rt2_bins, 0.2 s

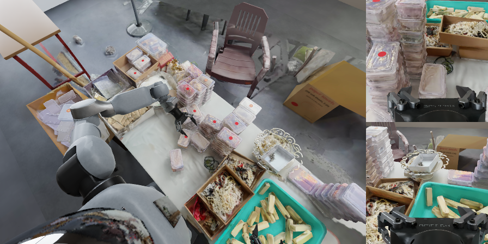R 302 -340 249, 79 22 -58, 25 -97 -2, 102. L 422 216 149, 10 -78 -62, -99 -14 0, 89. Camera 131 -9 1067, 29 30 -91, 72 -69 0

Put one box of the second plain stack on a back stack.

0 128 128 128 128 128 128 0 129 123 121 129 128 126 33
